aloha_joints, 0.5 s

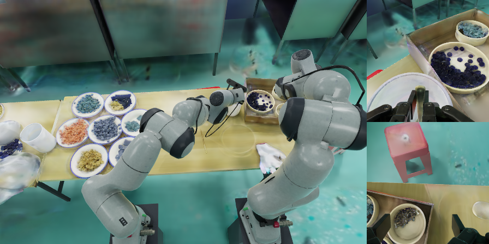R joints 12 5 -37 -126 -31 138 85, 505 -626 243, 1 -45 -89, -100 -3 1, 88. L joints -47 53 2 -85 -3 185 0, 637 -307 133, 54 -51 -67, -69 -73 0, 14. Camera -200 35 1171, 55 -1 -84, -6 -100 -3
[-0.814, 0.927, 0.043, -1.481, -0.045, 3.231, -0.003, 0.16, 0.204, 0.083, -0.645, -2.199, -0.542, 2.402, 1.478, 1.00]

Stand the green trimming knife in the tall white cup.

[-0.819, 0.926, 0.053, -1.480, -0.007, 3.249, -0.047, 0.00, 0.204, 0.083, -0.645, -2.199, -0.542, 2.402, 1.478, 1.00]
